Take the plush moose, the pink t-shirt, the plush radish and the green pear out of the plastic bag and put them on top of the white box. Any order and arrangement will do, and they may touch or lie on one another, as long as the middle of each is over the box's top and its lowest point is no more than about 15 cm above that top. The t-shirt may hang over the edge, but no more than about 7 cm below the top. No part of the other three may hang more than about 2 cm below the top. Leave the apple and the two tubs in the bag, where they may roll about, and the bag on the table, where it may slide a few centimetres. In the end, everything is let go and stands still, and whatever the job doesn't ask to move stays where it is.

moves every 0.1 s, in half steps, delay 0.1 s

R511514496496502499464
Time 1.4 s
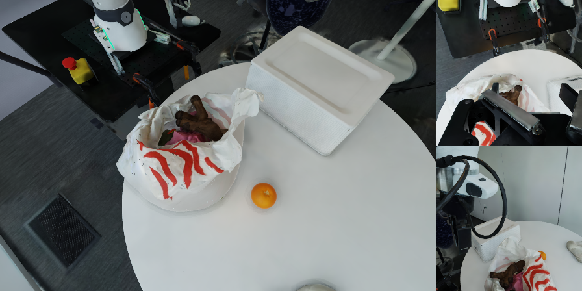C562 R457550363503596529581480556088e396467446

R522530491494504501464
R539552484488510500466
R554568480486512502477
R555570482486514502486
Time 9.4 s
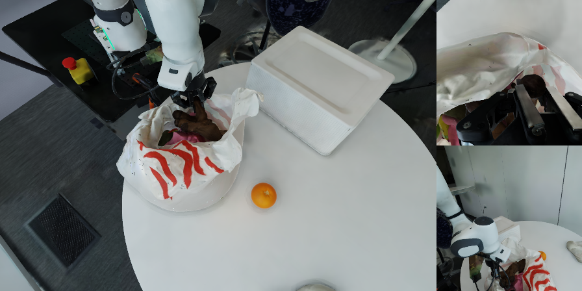C562 R487629350506600502590493542025e444471401

R490384539
R493382543
R503372547
R511362550
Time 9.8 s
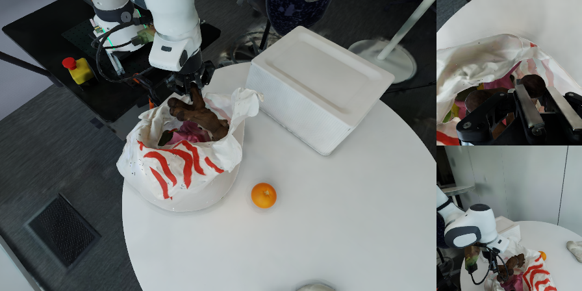C562 R486615351506600502590493543025e434465412

R517358549
R521360550
R518382543
R515406537
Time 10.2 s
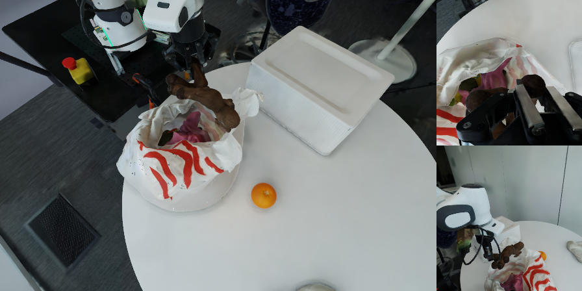C562 R489599355507600503590493542025e423462423

R508440529
R503466523
R499482518
R500490516
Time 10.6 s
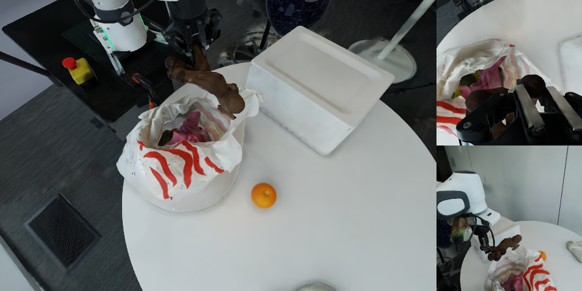C562 R491589358508600502590492542025e416462430

R500490516
R502490512
R501490508
R500492502
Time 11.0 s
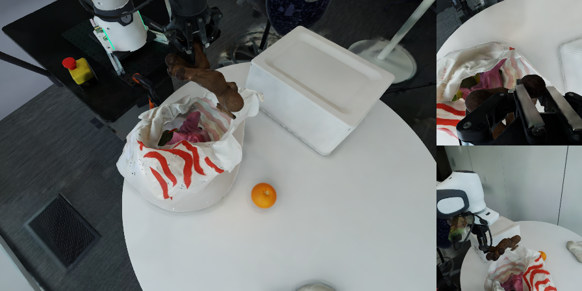C562 R491588359506600503591493541025e415462431

R498496500
hold
hold
hold
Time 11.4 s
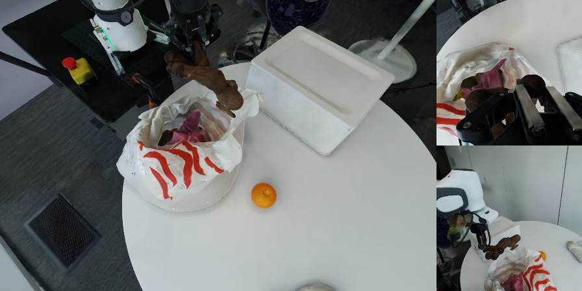C562 R491587360506600503591493541025e414462432

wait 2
R521502505502498498490
R541500512503498494490
R568500518505498493490
R591500524508500489490
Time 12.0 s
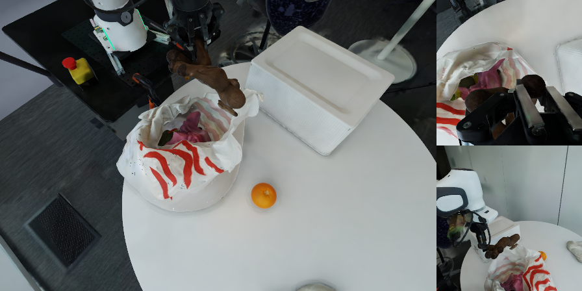C562 R493587361507600503590493542024e415462431

R604502524510500489490
R611504525510500487490
R614508523510500487490
R614508521510502487490
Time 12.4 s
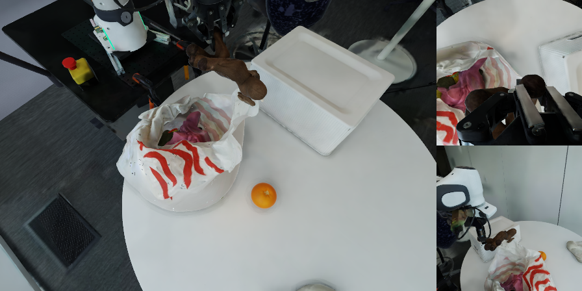C562 R505585366511599507589487543024e418462428

R591510512507502491490
R592510510507502491490
R597510513508502489490
R608508519508502487490
